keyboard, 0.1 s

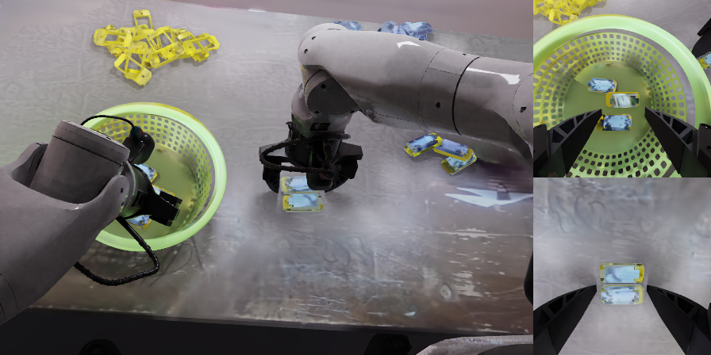R 166 839 466, 3 99 -12, -100 2 -8, 75. L -71 806 406, 19 90 38, 92 -3 -39, 76. Camera 853, 11 87 49, 99 -13 0

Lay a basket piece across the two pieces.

R> d8 r8 w3 e2 L> d1 f4 w6 x1
